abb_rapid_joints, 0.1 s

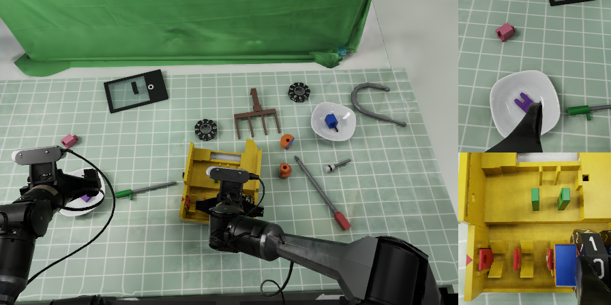R joints 65 102 -68 -35 56 93, 240 -8 104, 49 -5 -87, -11 -99 -1, 16. L joints 7 54 -42 0 42 0, 263 325 198, 64 8 -77, 12 -99 0, 76. Camera -1 -1 860, 44 0 -90, 0 -100 0
T_ROB_R: MoveAbsJ [65.3,101.7,-68.0,-35.2,55.6,93.5], vmax, fine, tool0;
T_ROB_R: g_MoveTo 16.0;
T_ROB_L: MoveAbsJ [6.8,54.3,-41.6,-0.2,41.8,0.3], vmax, fine, tool0;
T_ROB_L: g_MoveTo 76.4;

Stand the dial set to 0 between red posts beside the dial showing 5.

T_ROB_R: MoveAbsJ [65.0,102.8,-68.0,-35.4,54.6,94.2], vmax, fine, tool0;
T_ROB_R: g_MoveTo 0.0;
T_ROB_L: g_MoveTo 77.4;
